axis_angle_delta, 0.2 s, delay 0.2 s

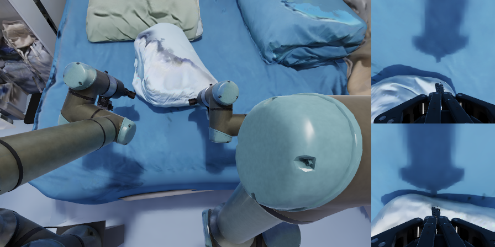R 535 -180 62, 49 11 -86, -21 98 0, 0. L 572 127 97, 43 -25 -87, 49 87 -1, 0. Camera 84 -18 759, 43 -12 -89, -12 -99 7

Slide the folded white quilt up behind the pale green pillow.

right position: 0.0 0.0 0.0; gripper: 0.0
left position: -2.3 -1.2 0.0; rotation: -0.06 -0.33 0.94 1.4
